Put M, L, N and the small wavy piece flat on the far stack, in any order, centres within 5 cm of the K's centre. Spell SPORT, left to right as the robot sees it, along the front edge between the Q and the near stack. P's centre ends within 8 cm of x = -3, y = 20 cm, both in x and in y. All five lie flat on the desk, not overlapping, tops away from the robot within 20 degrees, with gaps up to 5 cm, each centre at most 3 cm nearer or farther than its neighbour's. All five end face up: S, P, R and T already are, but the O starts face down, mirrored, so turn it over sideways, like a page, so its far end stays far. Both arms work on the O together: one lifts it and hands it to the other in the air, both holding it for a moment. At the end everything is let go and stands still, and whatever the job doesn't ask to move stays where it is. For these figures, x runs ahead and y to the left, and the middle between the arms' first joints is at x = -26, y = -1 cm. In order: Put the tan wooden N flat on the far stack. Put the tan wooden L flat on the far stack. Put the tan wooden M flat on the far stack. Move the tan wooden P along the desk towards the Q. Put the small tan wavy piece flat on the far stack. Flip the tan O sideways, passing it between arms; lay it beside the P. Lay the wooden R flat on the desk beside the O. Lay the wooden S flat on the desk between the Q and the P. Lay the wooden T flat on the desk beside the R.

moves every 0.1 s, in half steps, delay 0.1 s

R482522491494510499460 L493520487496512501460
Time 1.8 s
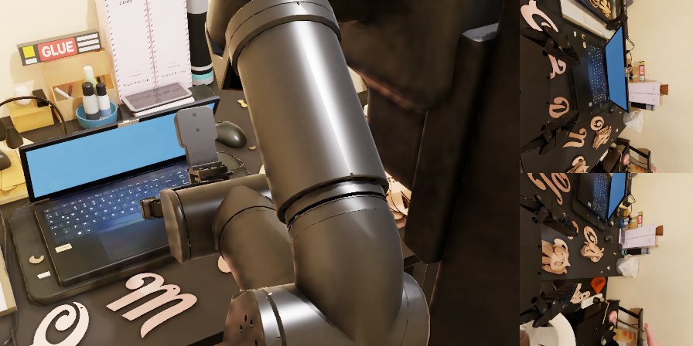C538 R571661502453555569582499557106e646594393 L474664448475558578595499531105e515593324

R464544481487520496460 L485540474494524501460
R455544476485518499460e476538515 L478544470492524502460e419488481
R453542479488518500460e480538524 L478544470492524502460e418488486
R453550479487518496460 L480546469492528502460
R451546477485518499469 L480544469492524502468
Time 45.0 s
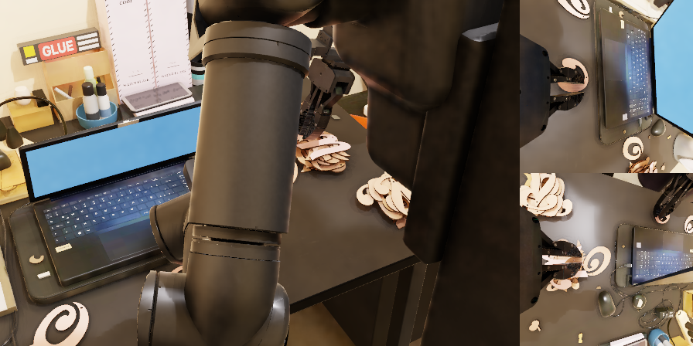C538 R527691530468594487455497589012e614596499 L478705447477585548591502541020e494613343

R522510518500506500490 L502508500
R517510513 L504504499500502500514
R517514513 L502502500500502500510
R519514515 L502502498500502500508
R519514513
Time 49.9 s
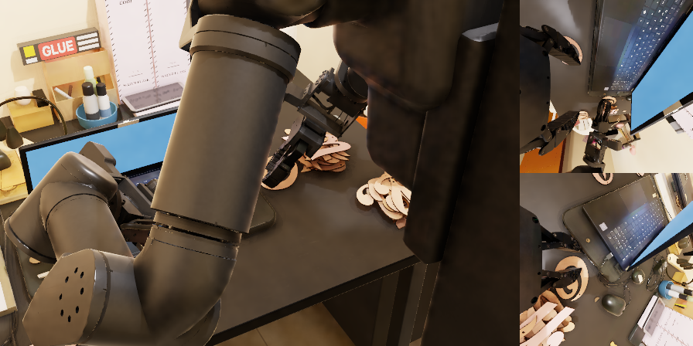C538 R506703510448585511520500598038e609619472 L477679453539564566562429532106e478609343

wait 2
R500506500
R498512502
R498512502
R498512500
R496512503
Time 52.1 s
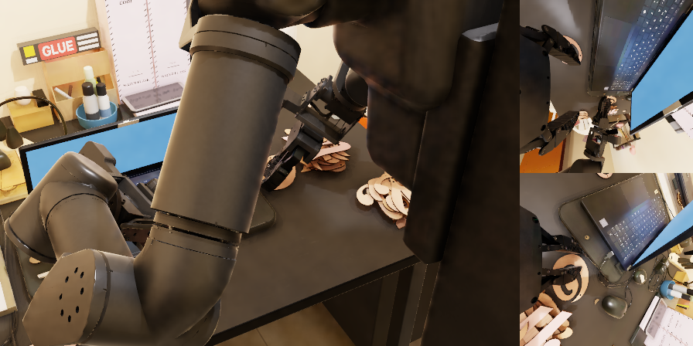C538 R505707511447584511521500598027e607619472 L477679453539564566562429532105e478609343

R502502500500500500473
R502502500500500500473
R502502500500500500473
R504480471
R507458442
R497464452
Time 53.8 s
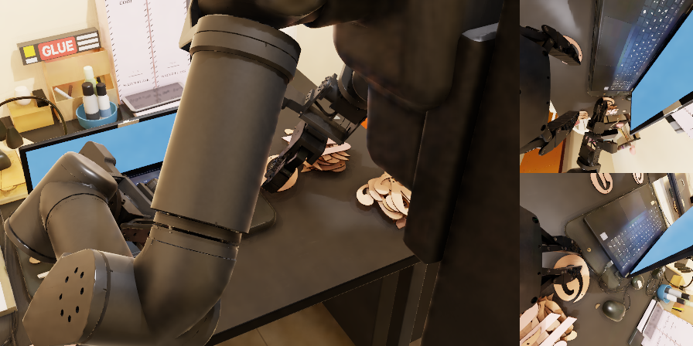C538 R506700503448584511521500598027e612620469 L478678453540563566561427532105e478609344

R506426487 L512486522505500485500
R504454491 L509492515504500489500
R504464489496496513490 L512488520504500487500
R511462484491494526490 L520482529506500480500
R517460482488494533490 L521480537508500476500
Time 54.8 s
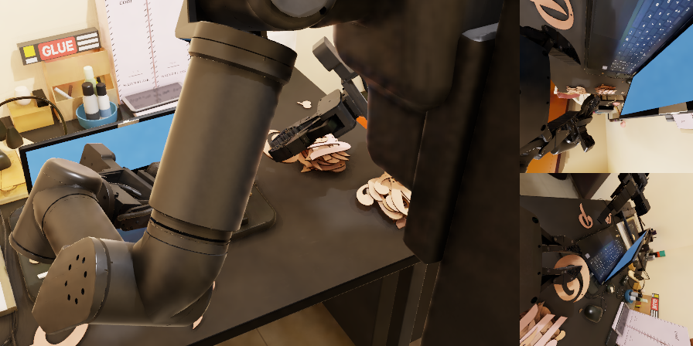C538 R509675494417555495507519598027e635615463 L486670467558538572531408524105e476616357

R519470480486494533490 L521478537508500476500
R520474480488494533490 L521480535507500474500
R519472480488494533490 L523478534507500474500
R519472480486494533490 L521480535508500476500e488506531
R517468480487492535490 L521478535508500476500e488504531
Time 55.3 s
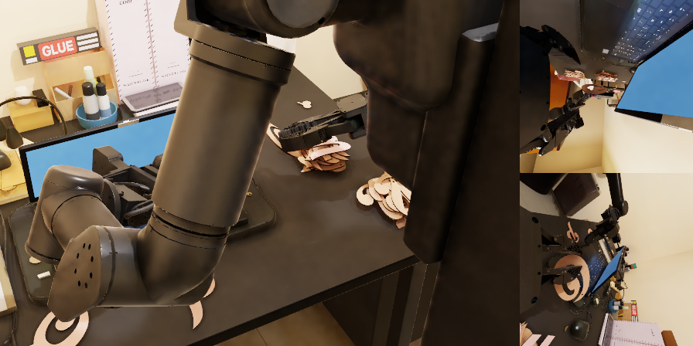C538 R512665489404525484492529595027e639615457 L492664476564519574510402517105e475619366

R517470480488492535490 L522484530506500476500
R515470483488494533490 L524482530506500476500
R515468481488494533490 L529482531508500476500
R513470483488494533490 L528484529508500476500
R511476486489494529490 L531490524504502481500
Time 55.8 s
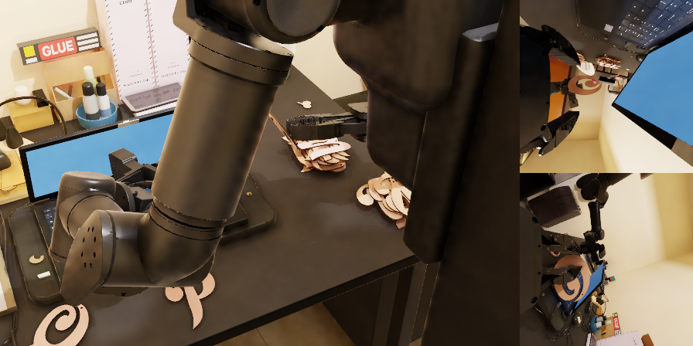C538 R515656484403495477476533591027e635618452 L497659483566502575491401511105e475621373

R508482490492496520490 L526496517504502487500
R505484495495498515490 L521496514504500489500e496500513
R503486495496498513490e479510488 L518500511500500492500e495500507
R503488495498498511490 L518498507501502494500
R504490497498498511490 L512498508501500496500
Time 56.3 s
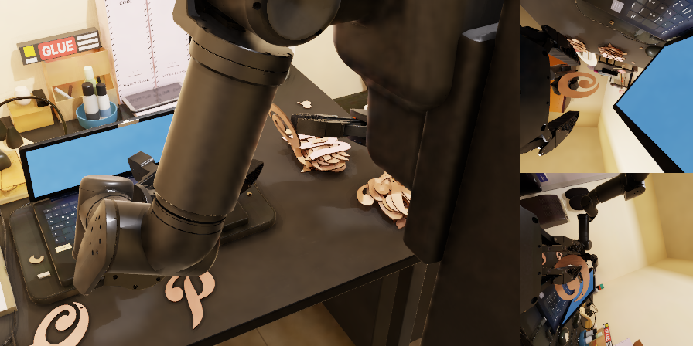C538 R516651482406476474467534588027e629622449 L503657487566492575479403508105e476622378

R505494495496498509490 L512496508503500495500
R503492495496498509490 L514498508501500494500
R504488497498498509490 L514500508501500496500
R502494500 L511502504
L504502501
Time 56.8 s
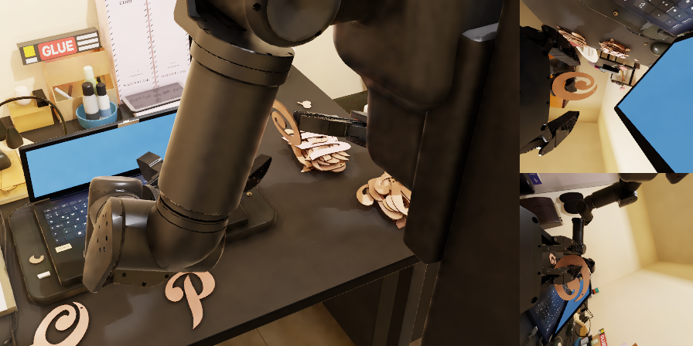C538 R517649480409469473463534587027e626623448 L506656489565487575474404506105e477623380

L502504500
L500504500
L500504500e490496500
L502504500
hold
hold
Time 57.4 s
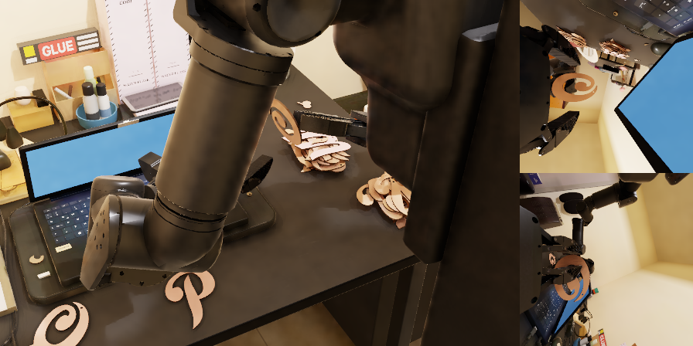C538 R517649480409469473463534587027e626623448 L506657489565488575475403507105e477622380

hold
L514498508500502498500
L525498513
L529498515
L525498511502502498500
L520498508
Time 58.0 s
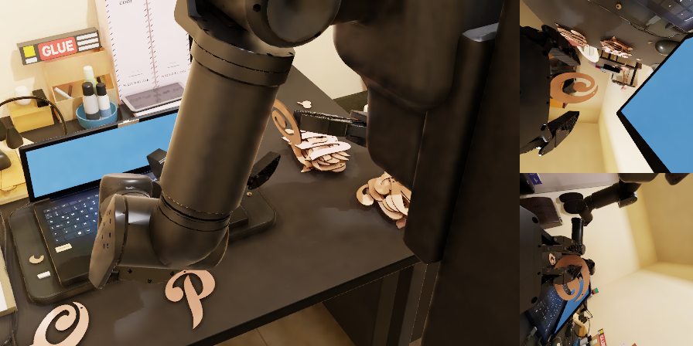C538 R518649480409469473463534587027e626623448 L511655492566487574473404507105e478623381

L513504506
L513506504
L515506505
L517502505
L517502505e495498497
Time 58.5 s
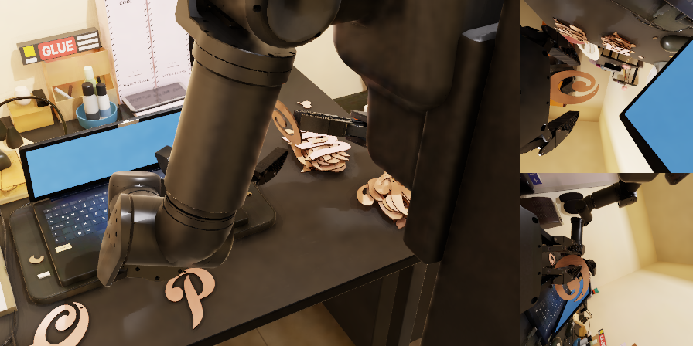C538 R518649480409469473463534587027e626623448 L514655493566486574473404506105e480624383

L513502504e491498498
L508504498498502502465
L502502500500502502465
L500500500500500500468
L500504500498500500479
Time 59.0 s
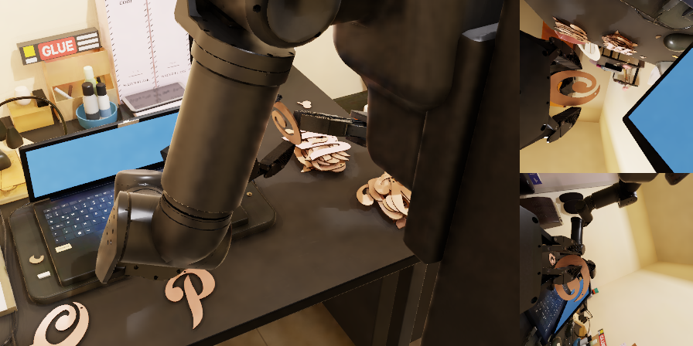C538 R518648481409469474463534587027e626623448 L515655494566486573473404506083e479623382

L502504500498500500488
L502502498500500500488
L500502498500500500488
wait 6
R500498500500500502516
R500500500500500502516
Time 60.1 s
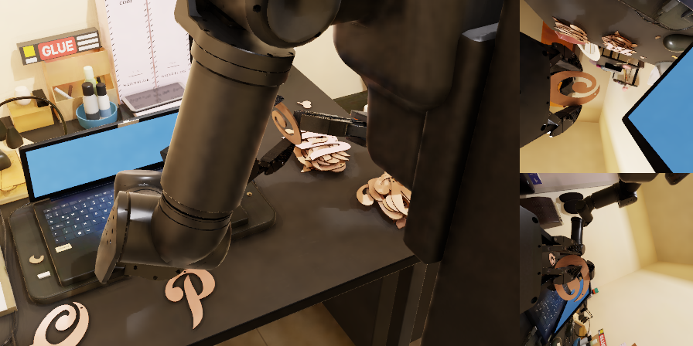C538 R518649481409469473463534587028e626623448 L515655494566486574473404507083e479623382

R500498500500500500514
R500500502500500500506
hold
hold
hold
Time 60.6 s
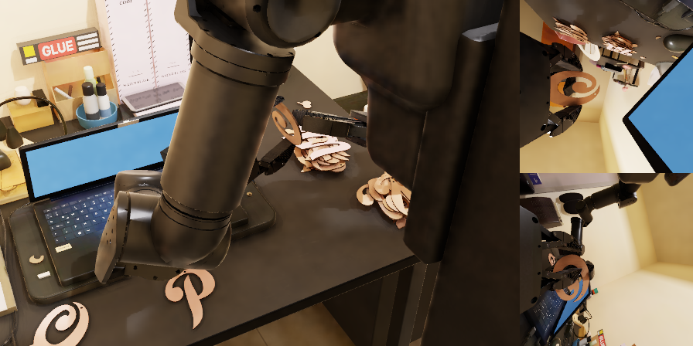C538 R518649481409469473463533587041e627623448 L515655494566487573473404507083e479623382

hold
R527496511500500500491
R554494524500502498491
R569496531501502496493
R565514520503508483500 L496514489495502515490
R560530513502516471500 L489528476490504531490
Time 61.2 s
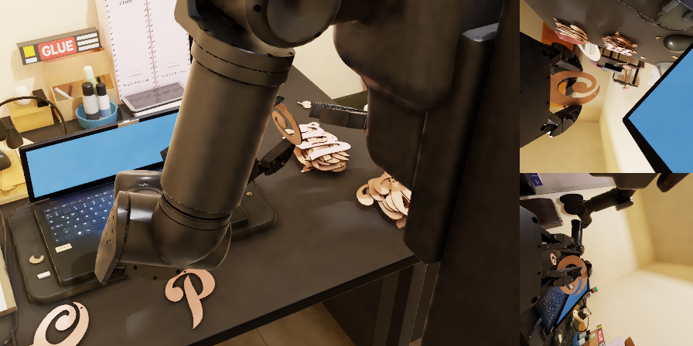C538 R528648486407473476467534588033e635619448 L516657493568491573477403509083e478623380

R560540503503520465500 L482528469489502537490
R559542499503520465500 L482524469489502537490
R558542497504518467500 L484520469488504535490
R558544497504518467500 L484520469490504534490
R559544499503518465500 L484520471490502534490
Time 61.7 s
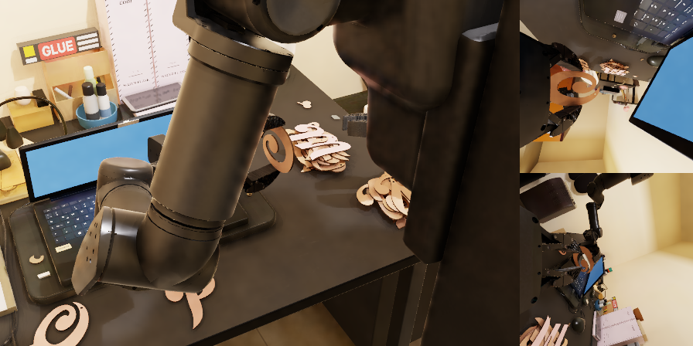C538 R542659488400503494495536593033e654607443 L511666485568523570512403521083e476620370

R561544498503518465500 L486526468489504537490
R559542499503520465500e548446474 L486528468489504537490
R558544497503520465500e542448473 L484526469489504537490
R559540499504518467500 L486526468489504537490
R559542499504518467500 L486526468489504537490
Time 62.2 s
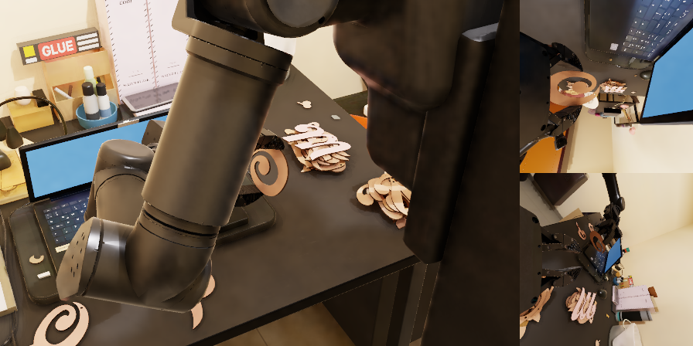C538 R557670490407533512523530593033e665594439 L507674477558552563544415530083e475618362

R559542499503520465500 L486526468489504537490
R558542497503520465500 L486526468487504537490
R556540497504518467500 L488526470487504537490
R556540497504518467500 L492526469488506535490
R553542498504518467500 L491526467488506535490
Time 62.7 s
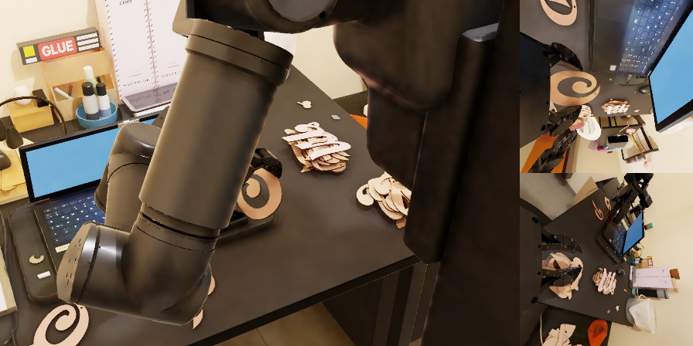C538 R571681491425559530547515587033e671586437 L502682468537576553570439537083e475616358

R548544497504518467500 L490528467489506537490
R535554491502512479500 L495522473490504531490
R521562484498504492500 L497518476491504526490
R520568486 L498516482492504522490
R511538494 L498520478491504526490
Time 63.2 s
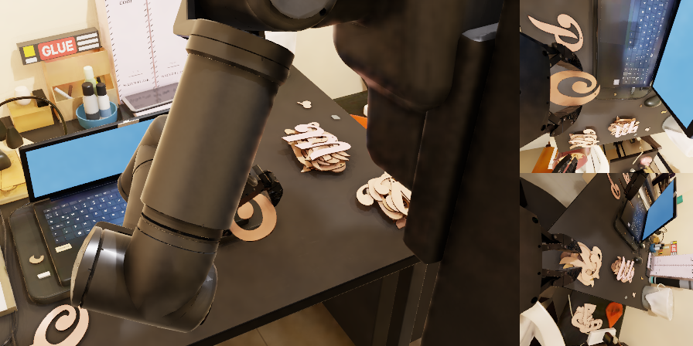C538 R580695490438569537556506583033e670587434 L498689461516588544585465539083e478617356

R504514497 L493526473490504533490
L497526472488506535490
L500528471488506535490
L505536475492504524490
L508542478494502513490
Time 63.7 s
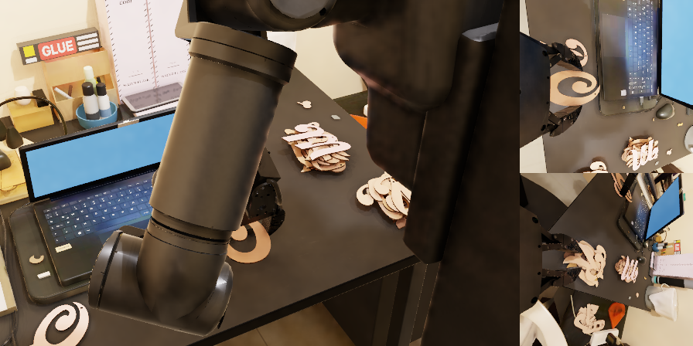C538 R580696489438569537556506583033e669589433 L495696454489593536592496538083e481618357

L506534480495502507490
L512528487
L509528492
L508530488
L506524491
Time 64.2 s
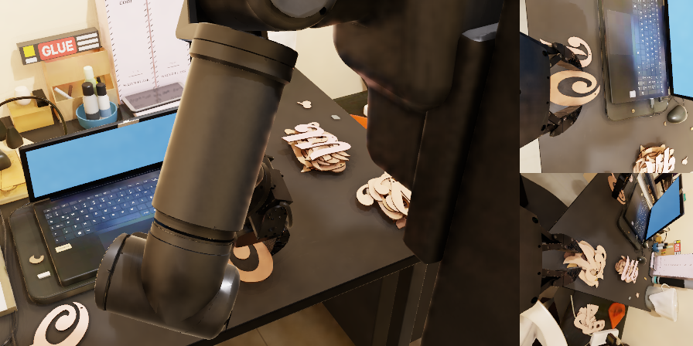C538 R580696489438570537556506583033e669589433 L495704451486593534593500537083e483618356

L506518491
L507516493
L505512495
L504512497
L504514499
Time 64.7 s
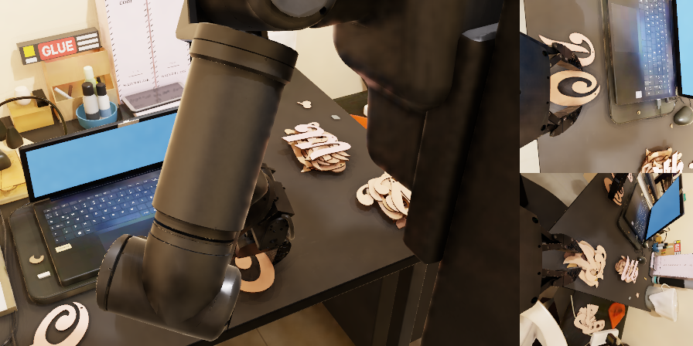C538 R580696489438570537556506583033e669589433 L496708450486593534593500537083e483618356

L504514499
L504506501502500498514
L503500504502498498509
L500500502500498500507
hold
